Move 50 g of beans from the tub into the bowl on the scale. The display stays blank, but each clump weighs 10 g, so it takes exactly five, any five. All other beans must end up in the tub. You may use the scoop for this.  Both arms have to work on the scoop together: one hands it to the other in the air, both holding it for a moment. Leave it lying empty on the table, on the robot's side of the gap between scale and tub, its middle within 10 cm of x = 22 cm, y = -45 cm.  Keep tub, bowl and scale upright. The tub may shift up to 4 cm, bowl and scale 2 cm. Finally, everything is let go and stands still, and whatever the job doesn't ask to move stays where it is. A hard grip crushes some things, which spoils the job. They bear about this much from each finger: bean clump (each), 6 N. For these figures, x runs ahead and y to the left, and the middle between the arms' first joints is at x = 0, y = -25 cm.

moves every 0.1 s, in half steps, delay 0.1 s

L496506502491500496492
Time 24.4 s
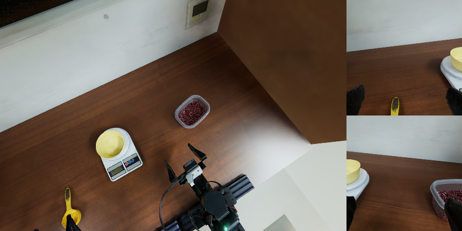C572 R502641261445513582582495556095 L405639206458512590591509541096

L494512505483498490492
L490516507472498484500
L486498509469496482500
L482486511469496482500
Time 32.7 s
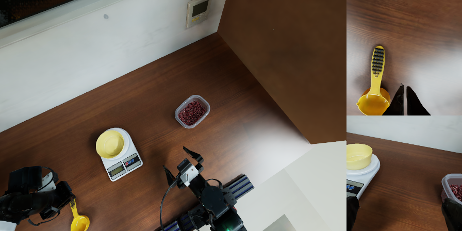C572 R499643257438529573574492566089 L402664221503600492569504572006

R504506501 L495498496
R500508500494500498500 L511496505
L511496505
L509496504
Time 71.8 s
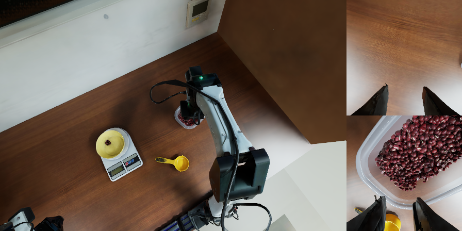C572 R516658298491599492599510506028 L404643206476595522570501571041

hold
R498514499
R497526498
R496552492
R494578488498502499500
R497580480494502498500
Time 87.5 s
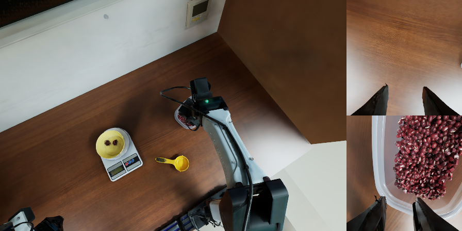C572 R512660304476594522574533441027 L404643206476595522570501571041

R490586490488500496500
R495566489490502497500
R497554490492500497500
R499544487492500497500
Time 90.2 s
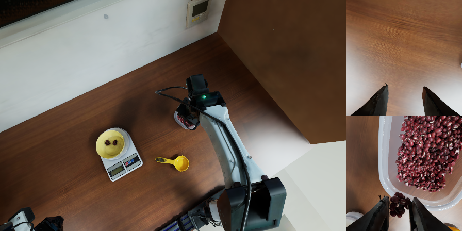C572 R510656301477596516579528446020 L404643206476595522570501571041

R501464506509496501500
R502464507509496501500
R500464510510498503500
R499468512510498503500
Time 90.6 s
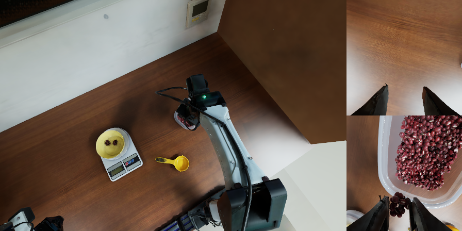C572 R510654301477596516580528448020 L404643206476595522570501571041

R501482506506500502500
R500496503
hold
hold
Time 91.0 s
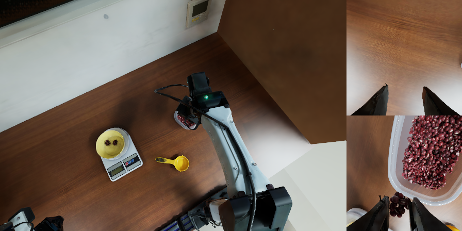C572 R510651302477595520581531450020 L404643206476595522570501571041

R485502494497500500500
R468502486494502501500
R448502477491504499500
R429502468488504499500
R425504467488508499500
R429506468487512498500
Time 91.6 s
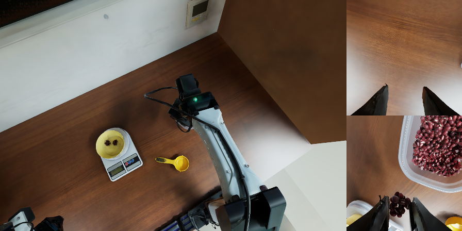C572 R501650297475595516582530451020 L404643206476595522570501571041

R432510468486514495500
R432514470486514495500
R432520470485514494500
R434524469483514493500
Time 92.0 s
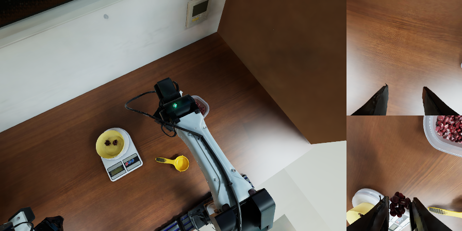C572 R488648292474596512581529449020 L404643206476595522570501571041

R431524469483514493500
R431522469483514493500
R431522469483514493500
R431524469484514491500
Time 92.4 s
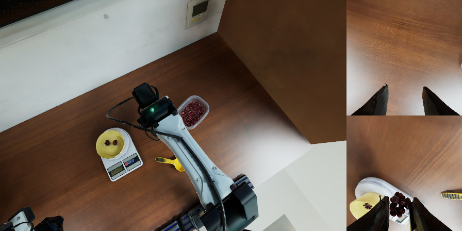C572 R475648286474596506580525446020 L404643206476595522570501571041

R431524469486512492500
R431524469486512492500
R431524469484512491500
R429524468484512491500
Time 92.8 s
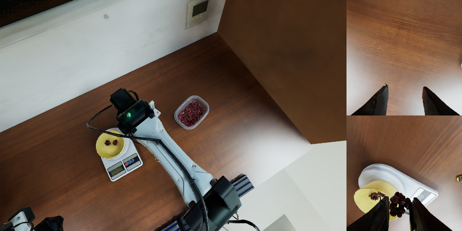C572 R462648281475597501579521443020 L404643206476595522570501571041

R426526466485512494500
R427528464485512494500
R427526464483512493500
R426526463483512493500
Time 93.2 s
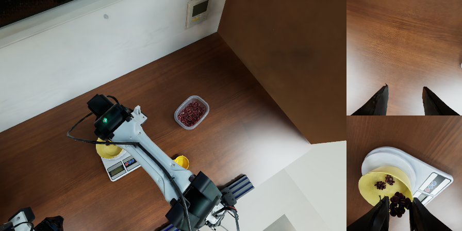C572 R450647275476597497579518441020 L404643206476595522570501571041

R426538463483512493500
R428548463483510493500
R446570468483510490500
R466582475485508489500
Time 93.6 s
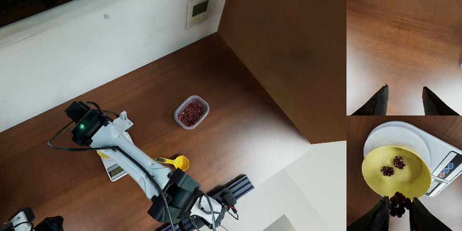C572 R438649270476597492577514438020 L404643206476595522570501571041

R481578481488508489500
R489574487493506490500
R496576485491504489500
R501578486491504486500
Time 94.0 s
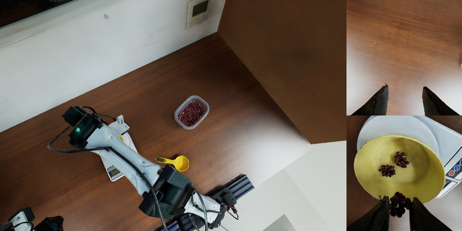C572 R433655269477597490576512437020 L404643206476595522570501571041

R502576487491504486500
R504570488492504487500
R505562486493502490500
R507562488493502490500
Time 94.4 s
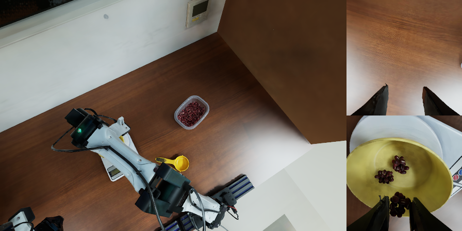C572 R433659269478597490576511436020 L404643206476595522570501571041

R507562488493502490500
R507562488493502490500
R508560486491502489500
R508556486492502487500
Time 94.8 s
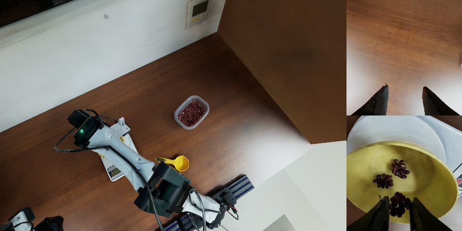C572 R432661269478597490576511436020 L404643206476595522570501571041

R508552486493502490500
R507548488493502490500
R508546486493502490500
R508544486493502490500
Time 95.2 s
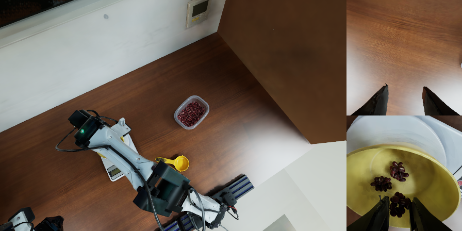C572 R433663269478597489576510436020 L404643206476595522570501571041

R508540489494502491500
R505528494496502495508
R501510498500502497508
R500500500500502500505
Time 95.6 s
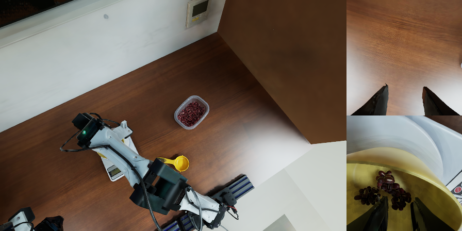C572 R434668267482597486576505435025 L404643206476595522570501571041

hold
hold
hold
R495490506503500502500
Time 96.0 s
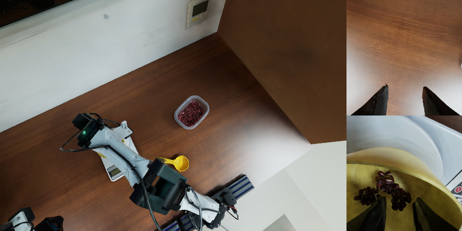C572 R434668267482597486576505435027 L404643206476595522570501571041

R490482510504500505500
R498438516504500508500
R506394522507500510500
R526384532509494511500
R543388539511490513500
R563412546511484508500
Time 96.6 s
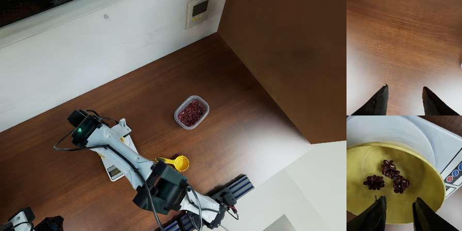C572 R436661268483598486576504435027 L404643206476595522570501571041

R569430548511478508500
R575450543511474505500
R584466534510472500500
R592474530508472496500
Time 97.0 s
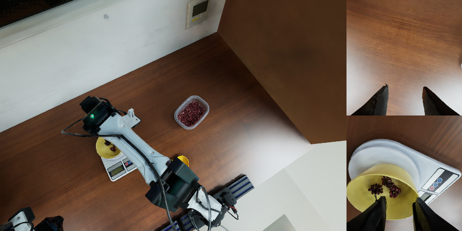C572 R446655275483598486580505440027 L404643206476595522570501571041

R592474530508470496500
R595474532509470494500
R596474535511470495500
R594474534512470494500
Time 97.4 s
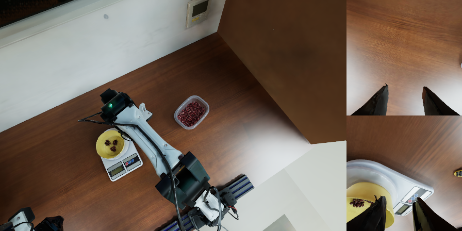C572 R460657279489598483586501449027 L404643206476595522570501571041

R591476534512470494500
R591476534512470494500
R593476536511470495500
R593476536511470495500
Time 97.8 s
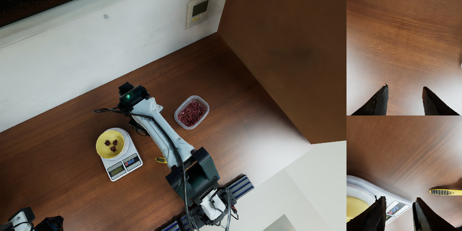C572 R473658284494598484591499459027 L404643206476595522570501571041

R593476536512470494500
R592476533512470494500
R592476533510470493500
R591476534510470493500
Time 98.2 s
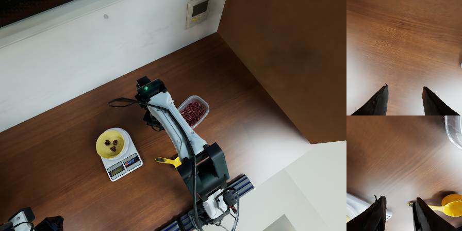C572 R486659290499599484595496469027 L404643206476595522570501571041

R591478534510468493500
R594480531510468493500
R591478532510470493500
R567474524509476494500
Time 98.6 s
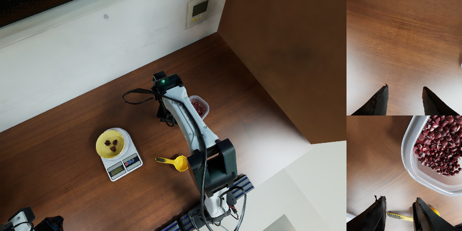C572 R499660294504599485598493480027 L404643206476595522570501571041

R558472522509478494500
R552474521511480495500
R551476522511480495500
R550476519509484494500
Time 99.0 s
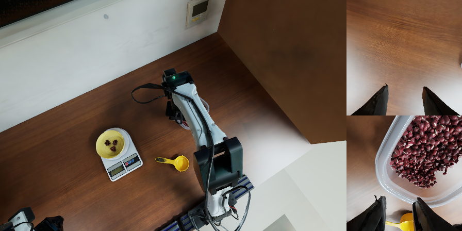C572 R507661297507599486599491489027 L404643206476595522570501571041

R544476517511486495500
R535476516510488497500
R532476514508490496500
R532476514510490497500
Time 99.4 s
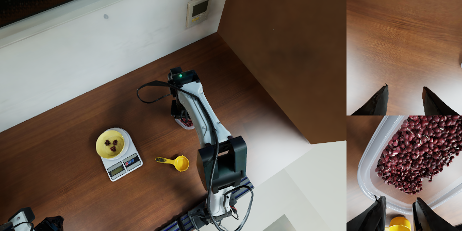C572 R512661299509599487599490494027 L404643206476595522570501571041

R532476514510490497500
R532476514510492497500
R527476510507494498500
R521476508507494498500
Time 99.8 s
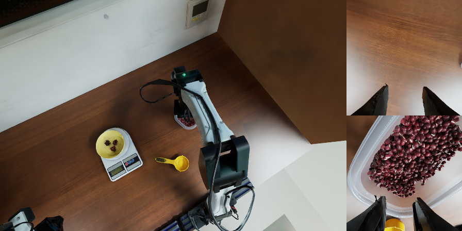C572 R514661300510599488599489496027 L404643206476595522570501571041

R517476507508496499500
R514476508508496499500
R514476508508498499500
R515476506507498498500
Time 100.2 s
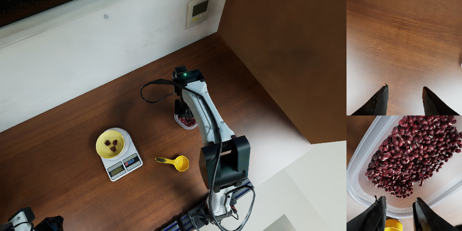C572 R515661300510599488599489498027 L404643206476595522570501571041

R512476507507498498500
R506480505506498499500
R502486504
R500492503
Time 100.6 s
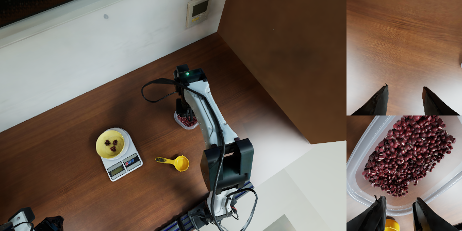C572 R517659301511599491599488498027 L404643206476595522570501571041

R500496503
R499496504
R499498504
hold
hold
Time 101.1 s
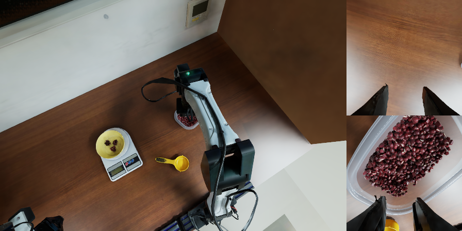C572 R517658301511599492599489499027 L404643206476595522570501571041

hold
R501514498
R504526498
R510554490
R517578480
R516578475494500498500
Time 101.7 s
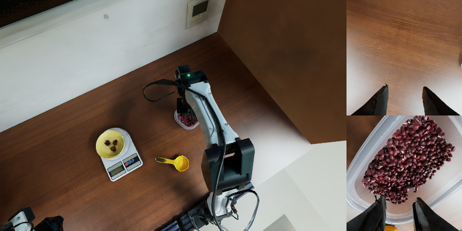C572 R518662303510599494599489498027 L404643206476595522570501571041

R512568474494500498500
R505550479
R504538481
R503526482
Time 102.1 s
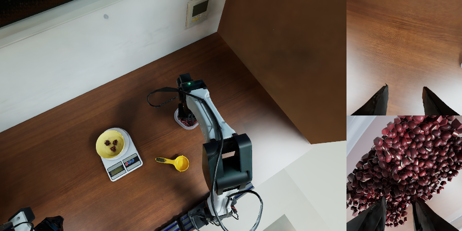C572 R519671301511599494599489498027 L404643206476595522570501571041

R503522482494500498500
R502518484494500498500
R502516487
R502516487
R502516487
R502516487
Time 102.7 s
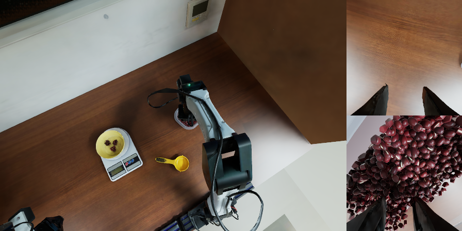C572 R519673301511599493599489498027 L404643206476595522570501571041

R501512491
R500510503501500498500
R499510514506500499500
R501510516506500499500
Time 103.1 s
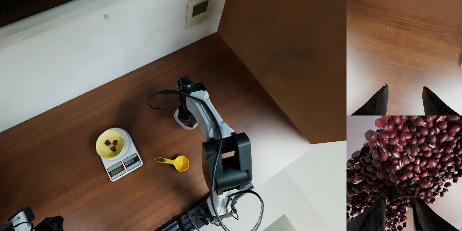C572 R519674300511599493599489498027 L404643206476595522570501571041

R501508516507500498500
R501508513
R502506507
R502506507501500498492
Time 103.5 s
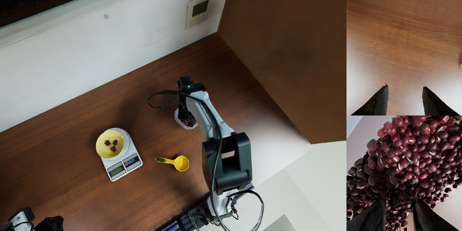C572 R519674302511599496599489497027 L404643206476595522570501571041

R502506507501500498492
R501504506
R501506506
R499496512506500499500
